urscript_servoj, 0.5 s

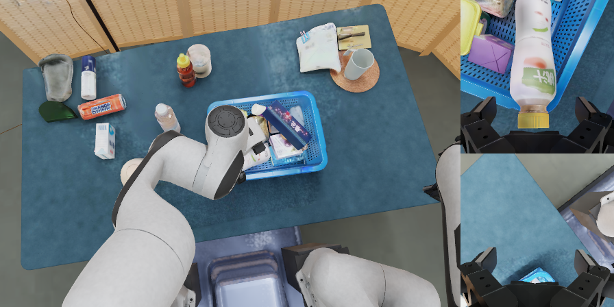R joints -24 -53 -13 -150 -10 98 55, 213 -441 369, 1 0 -100, -76 65 -1, 85. L joints -20 -10 -16 -148 -5 138 -8, 351 -3 175, -1 -1 -100, -94 -35 1, 85. Camera 152 25 1044, 25 -4 -97, -16 -99 0
servoj([-0.4260, -0.9228, -0.2195, -2.6212, -0.1779, 1.7125, 0.9543]) # right
rq_move(0) # right
servoj([-0.3577, -0.1680, -0.2711, -2.5800, -0.0826, 2.4103, -0.1352]) # left
rq_move(1) # left

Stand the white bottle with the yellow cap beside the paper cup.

servoj([-0.3475, -0.0767, -0.2783, -2.6166, -0.0498, 2.5556, -0.1559]) # left
rq_move(0) # left
